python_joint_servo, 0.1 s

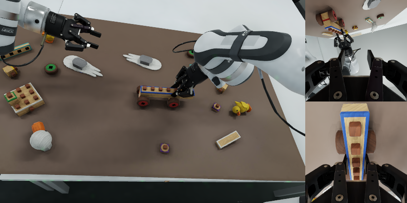R joints 5 0 10 -137 39 136 77, 466 -192 72, -3 43 -90, -100 -2 3, 32. L joints -2 15 -9 -115 -77 107 -40, 573 119 196, -1 -95 -31, 97 -9 23, 48. Camera 8 11 714, 52 -15 -84, -2 -99 16
right.servo_j([0.094, -0.007, 0.176, -2.388, 0.674, 2.374, 1.342])
right.gripper.move(0.032)
left.servo_j([-0.040, 0.253, -0.150, -2.006, -1.337, 1.873, -0.699])
left.gripper.move(0.048)

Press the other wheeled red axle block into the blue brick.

right.servo_j([0.092, -0.004, 0.175, -2.385, 0.672, 2.372, 1.342])
right.gripper.move(0.047)
